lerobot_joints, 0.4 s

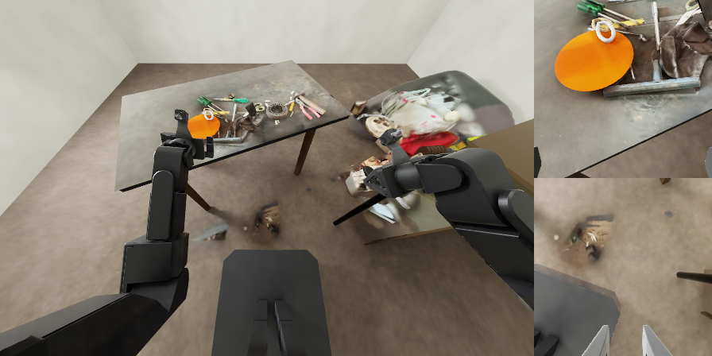R joints -5 50 18 -135 -43 -24 88, 415 -257 251, 39 15 -91, 35 -94 0, 20. L joints 7 -10 2 106 1 -2 -55, 594 276 217, 86 10 -50, 2 -99 -16, 99. Torso joints 40. Base. Camera 219 25 604, 50 0 -87, 0 -100 0
{"right_j1.pos": -4.5, "right_j2.pos": 49.6, "right_j3.pos": 17.6, "right_j4.pos": -135.2, "right_j5.pos": -43.2, "right_j6.pos": -24.5, "right_j7.pos": 87.7, "right_grip.pos": 20, "left_j1.pos": 7.4, "left_j2.pos": -10.4, "left_j3.pos": 2.2, "left_j4.pos": 106.5, "left_j5.pos": 1.5, "left_j6.pos": -1.9, "left_j7.pos": -54.6, "left_grip.pos": 99, "t1.pos": 40.0, "forward.pos": 0.0, "left.pos": 0.0, "turn_left.pos": 0.0}

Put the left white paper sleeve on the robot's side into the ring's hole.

{"right_j1.pos": -4.5, "right_j2.pos": 49.6, "right_j3.pos": 17.6, "right_j4.pos": -135.2, "right_j5.pos": -43.2, "right_j6.pos": -24.5, "right_j7.pos": 87.7, "right_grip.pos": 20, "left_j1.pos": 7.4, "left_j2.pos": -10.4, "left_j3.pos": 2.2, "left_j4.pos": 106.5, "left_j5.pos": 1.5, "left_j6.pos": -1.9, "left_j7.pos": -54.6, "left_grip.pos": 99, "t1.pos": 40.0, "forward.pos": 20.4, "left.pos": 1.4, "turn_left.pos": 0.3}
